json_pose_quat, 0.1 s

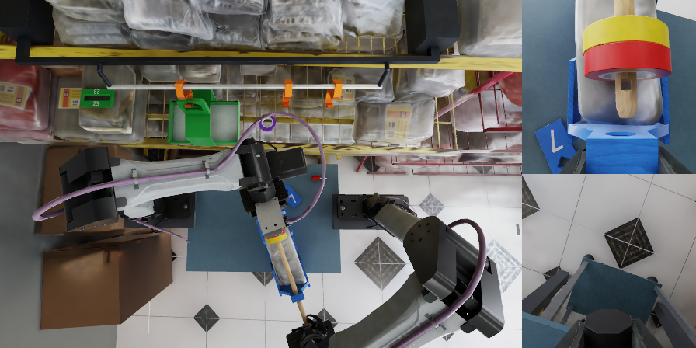R -307 -117 105, -26 -10 -96, -34 94 -1, 22. L -11 -15 109, -49 -17 -85, -34 94 0, 32. Camera 0 -4 775, 13 2 -99, 1 -100 -2
{"right": {"position": [-0.307, -0.117, 0.105], "rotation": [0.139, 0.170, -0.975, 0.028], "gripper": 0.022}, "left": {"position": [-0.011, -0.015, 0.109], "rotation": [0.268, 0.164, -0.948, 0.046], "gripper": 0.032}}

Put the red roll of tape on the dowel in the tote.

{"right": {"position": [-0.307, -0.116, 0.101], "rotation": [0.122, 0.170, -0.978, 0.026], "gripper": 0.020}, "left": {"position": [-0.016, -0.014, 0.109], "rotation": [0.268, 0.173, -0.947, 0.048], "gripper": 0.000}}
